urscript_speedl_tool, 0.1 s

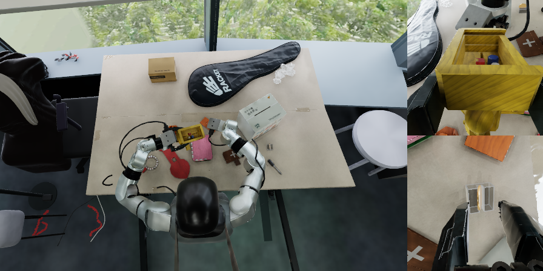R 98 1004 371, -6 98 21, 31 -18 93, 29. L -84 879 306, 85 35 38, 32 23 -92, 62. Camera 1039, 0 94 33, 100 0 0

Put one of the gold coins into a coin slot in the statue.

speedl(in_tool([0.000, 0.000, 0.000, 0.00, 0.00, 0.00]), a=5) # right
rq_move(164) # right
speedl(in_tool([0.000, 0.000, 0.000, 0.00, 0.00, 0.00]), a=5) # left
rq_move(189) # left
